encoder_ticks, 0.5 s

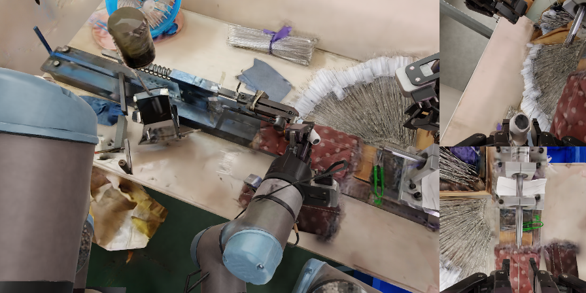R joints 64 -108 115 -97 -91 -95, 380 -344 264, 0 0 -100, -94 34 0, 26. L joints 3 -69 136 -213 -36 -144, 374 -164 203, 84 -43 -33, -46 -25 -85, 29. Camera 84 9 764, 42 1 -91, 2 -100 0
2779,820,3353,947,1018,965,26,2084,1262,3597,-376,1642,412,29

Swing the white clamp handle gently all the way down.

2780,820,3353,947,1018,965,25,2099,1384,3598,-496,1574,1032,30
